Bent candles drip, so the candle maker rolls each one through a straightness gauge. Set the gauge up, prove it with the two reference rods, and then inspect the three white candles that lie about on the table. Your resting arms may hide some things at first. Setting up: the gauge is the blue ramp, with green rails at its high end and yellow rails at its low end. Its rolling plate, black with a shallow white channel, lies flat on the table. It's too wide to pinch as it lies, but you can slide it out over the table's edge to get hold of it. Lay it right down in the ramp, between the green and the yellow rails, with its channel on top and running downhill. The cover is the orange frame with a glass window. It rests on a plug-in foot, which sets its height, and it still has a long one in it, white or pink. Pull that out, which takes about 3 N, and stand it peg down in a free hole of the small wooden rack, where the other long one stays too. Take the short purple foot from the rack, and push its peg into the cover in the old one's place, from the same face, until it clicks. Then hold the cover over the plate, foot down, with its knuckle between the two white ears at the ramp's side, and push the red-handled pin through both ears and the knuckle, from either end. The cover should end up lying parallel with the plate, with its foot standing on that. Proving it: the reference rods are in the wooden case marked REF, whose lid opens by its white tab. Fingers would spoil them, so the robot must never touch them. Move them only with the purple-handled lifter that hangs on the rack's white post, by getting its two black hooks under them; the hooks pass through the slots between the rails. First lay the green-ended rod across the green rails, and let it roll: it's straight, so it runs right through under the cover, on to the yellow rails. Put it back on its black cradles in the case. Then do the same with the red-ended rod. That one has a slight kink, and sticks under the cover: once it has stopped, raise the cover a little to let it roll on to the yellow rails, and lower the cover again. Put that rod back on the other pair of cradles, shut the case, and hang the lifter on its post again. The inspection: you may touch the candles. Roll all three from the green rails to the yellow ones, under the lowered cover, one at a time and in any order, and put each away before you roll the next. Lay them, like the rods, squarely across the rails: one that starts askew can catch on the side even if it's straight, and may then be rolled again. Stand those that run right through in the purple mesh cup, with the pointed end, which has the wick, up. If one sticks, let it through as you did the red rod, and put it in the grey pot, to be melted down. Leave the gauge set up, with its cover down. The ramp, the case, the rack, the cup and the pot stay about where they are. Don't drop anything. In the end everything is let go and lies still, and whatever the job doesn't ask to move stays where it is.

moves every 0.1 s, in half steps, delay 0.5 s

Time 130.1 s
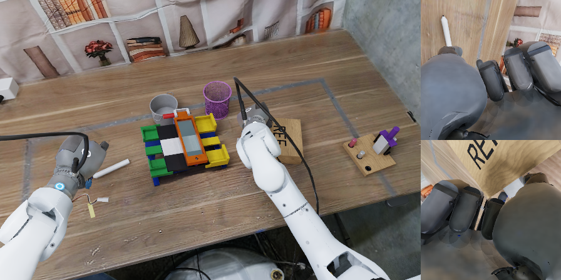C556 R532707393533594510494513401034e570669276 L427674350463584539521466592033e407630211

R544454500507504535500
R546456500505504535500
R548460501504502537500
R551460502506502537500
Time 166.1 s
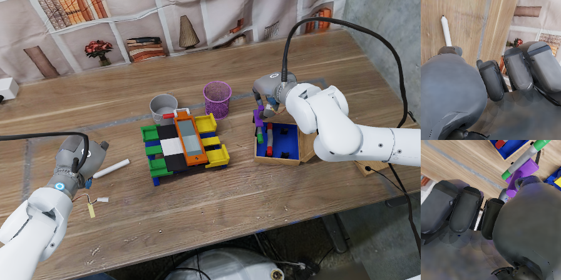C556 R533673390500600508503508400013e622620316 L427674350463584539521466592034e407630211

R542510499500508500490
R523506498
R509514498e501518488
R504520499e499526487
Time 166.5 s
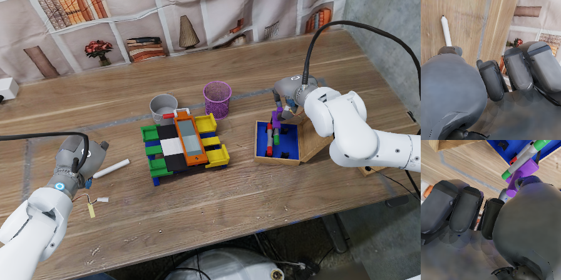C556 R547676390501600508492508401013e629619309 L427674350463584539521466592034e407630211

R507530496498502499490
R507524498
R504518499
R504520499
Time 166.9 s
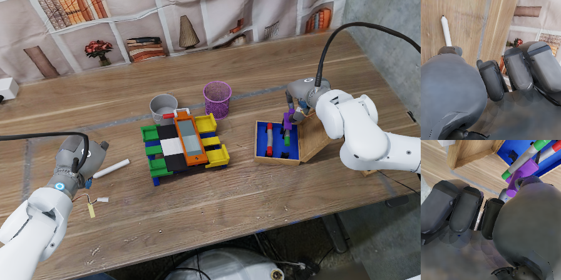C556 R554677390502600508487508401013e632618306 L427674350463584539521466592034e407630211

R504520499
R502518499500502500490e497522489
R502512499e496520491
R502512494
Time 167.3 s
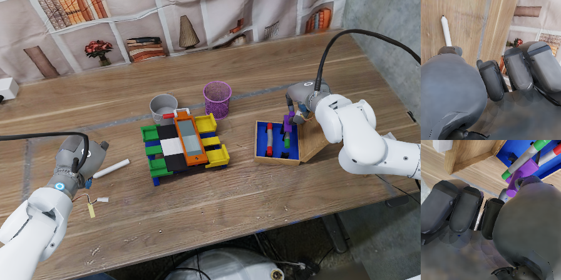C556 R555681390502600508487508401013e632621304 L427674350463584539521466592034e407630211

R501506496
hold
hold
R500520500498500499490
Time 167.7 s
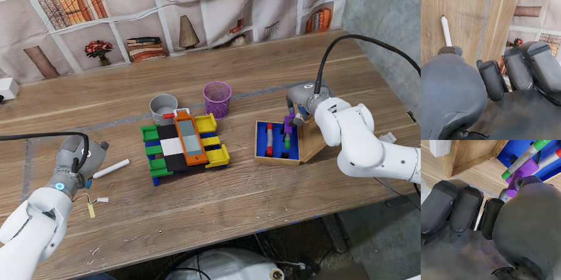C556 R556683390502600509486509401013e631623303 L427674350463584539521466592034e407630211

R500540500496498501490
R501546496
R505536497
R501530498
R501530498e493526490
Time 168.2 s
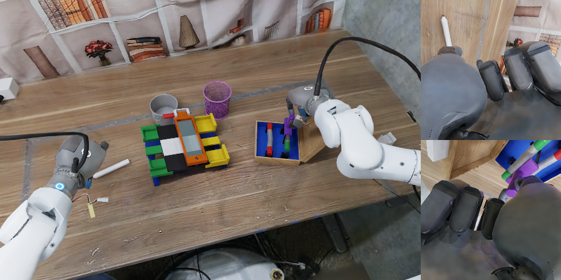C556 R556684390502600508486508401013e631625303 L427674350463584539521466592034e407630211

R501520498e494520490
R504512495
R492504500
R479504500
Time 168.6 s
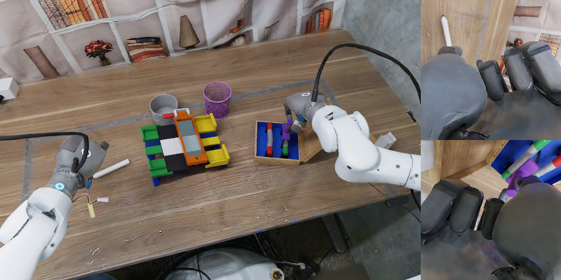C556 R556690390501600507487507401013e631627302 L427674350463584539521466592034e407630211

R471504500
R472504503
R483502501
R496502501
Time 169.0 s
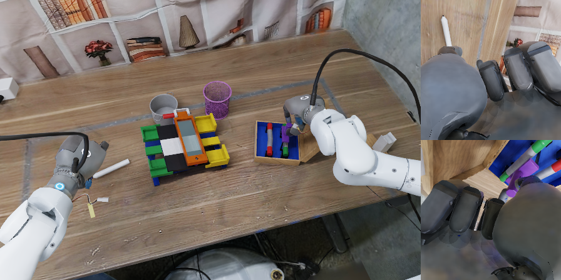C556 R555694390501600507487507401013e629630301 L427674350463584539521466592034e407630211

R502480501
R500458500
R495442505
R492440506
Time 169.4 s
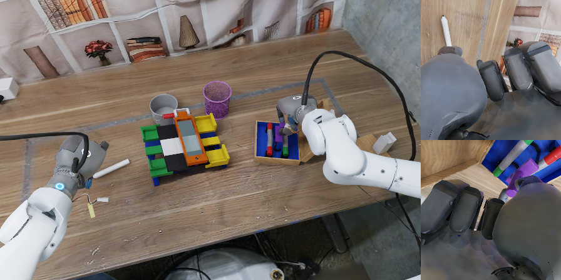C556 R550694390501600507487507401013e626632303 L427674350463584539521466592034e407630211

R477462508e484508514
R464484509e470524517
R462504502
R481506503
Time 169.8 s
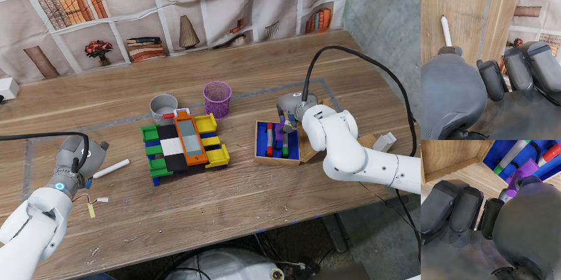C556 R550689390502600505486506401013e626631304 L427674350463584539521466592034e407630211

R484504504
R484504504
R483506501
R485504502
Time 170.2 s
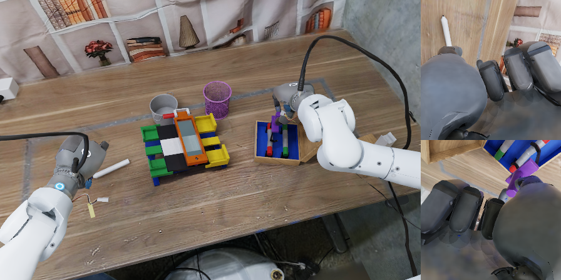C556 R546683391501600507487507401013e623632307 L427674350463584539521466592034e407630211

R487504503
R485504502
R487504501e485516502
R494504500e490512499
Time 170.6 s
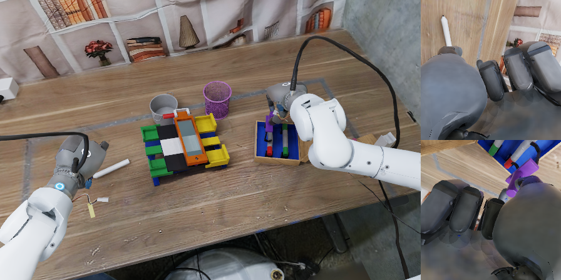C556 R542683392501600507487507401013e620634309 L427674350463584539521466592034e407630211

R498506499
R502504501
hold
hold
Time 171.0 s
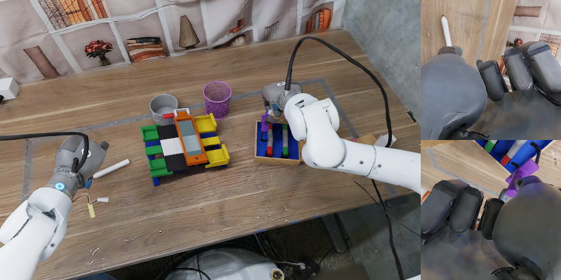C556 R539683392501600507487507401013e618635311 L427674350463584539521466592034e407630211

hold
hold
hold
hold
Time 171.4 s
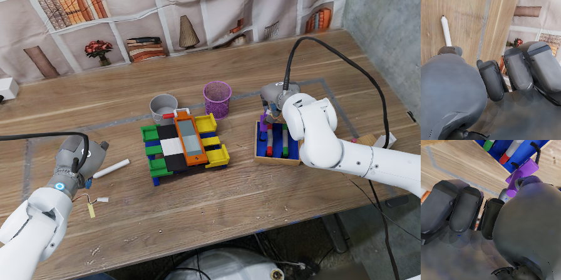C556 R538684393501600507487507401013e617636310 L427674350463584539521466592034e407630211

R502516494
R503528490
R503536490
R500536494
R499536496
R499536496
R501524496e493520488
R501512496e494514490
R511504497
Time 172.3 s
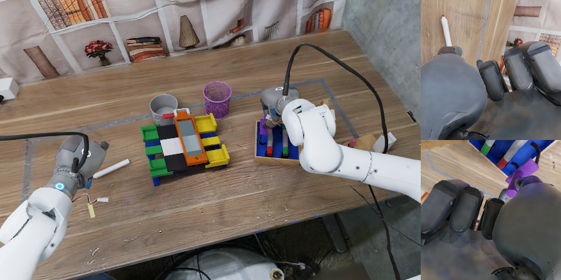C556 R539688392501600507487507401013e617638309 L427674350463584539521466592034e407630211

R520502495
R526498497
R524498496
R515498498
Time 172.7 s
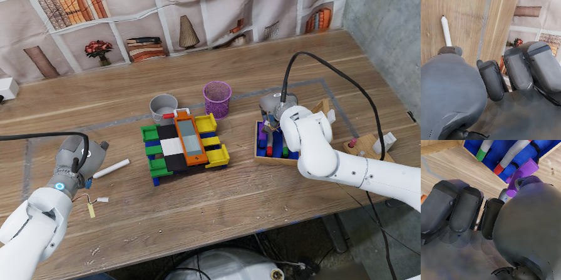C556 R539693392501600507487507401013e616641307 L427674350463584539521466592034e407630211

R503498497
R499484498
R499468498
R499454504
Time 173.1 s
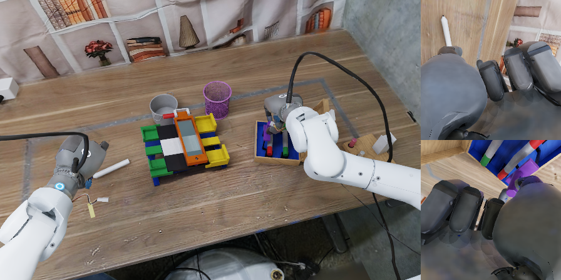C556 R543694391501600506486506401013e619640305 L427674350463584539521466592034e407630211

R498452506e500492508
R498468506e497500503
R496486501
R497498497
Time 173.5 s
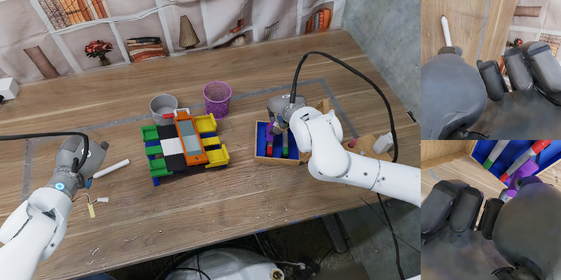C556 R544692390502600505487506401013e620639304 L427674350463584539521466592034e407630211

R496498499
hold
hold
hold
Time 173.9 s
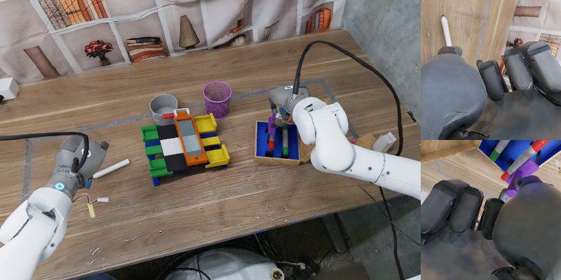C556 R544686391502600507486507401013e621637305 L427674350463584539521466592034e407630211

hold
R496466499
R494436498
R468430503503498505490
R445446503500496506490
R435462496496494507490
R434466500496494507490
R433466502498494508490e463484542
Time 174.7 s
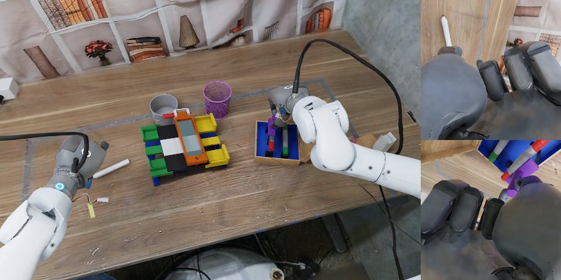C556 R544683390502600505487505401013e620637307 L427674350463584539521466592034e407630211

R432468499496494507490e463480542
R460478503
R458478503499496502490
R445478497497494503490
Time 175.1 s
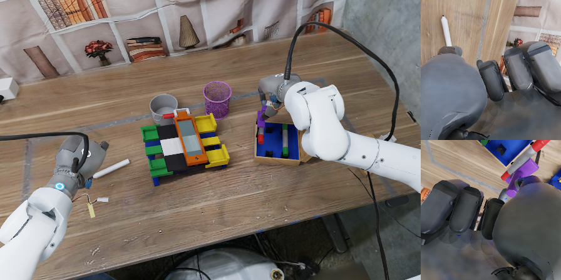C556 R534673389498600503489503401013e615635312 L427674350463584539521466592034e407630211

R430470497498492506490e461478537
R458480501e480472528
R460476503501494502490
R446474499499492502490
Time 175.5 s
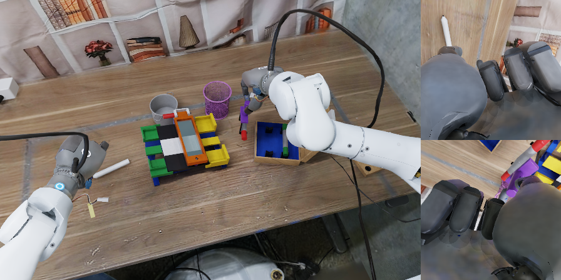C556 R522668389494600501493500400013e608633319 L427674350463584539521466592034e407630211

R432470499499492502490
R458480501e472472525
R459482499500494500490e476466525
R446478499502492501490
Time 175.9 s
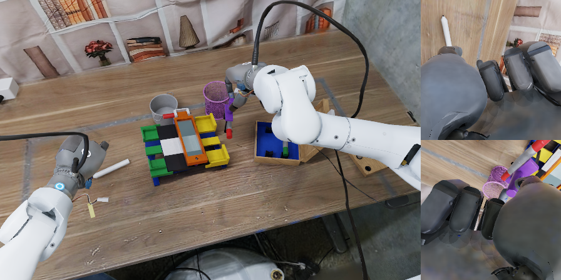C556 R512664388491600499497499400013e602630324 L427674350463584539521466592034e407630211

R430472497502490501490
R459484499500494500490
R458492494502494499490e472470519
R443498488503492497490e461466520
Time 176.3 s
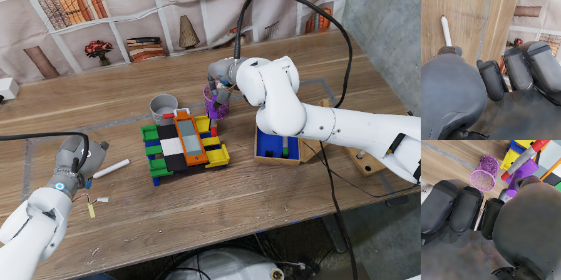C556 R501660387490599497502497400013e595627329 L427674350463584539521466592034e407630211

R430492484505488495490
R458494492505494497490
R462506487505494495490
R448516479506492493490
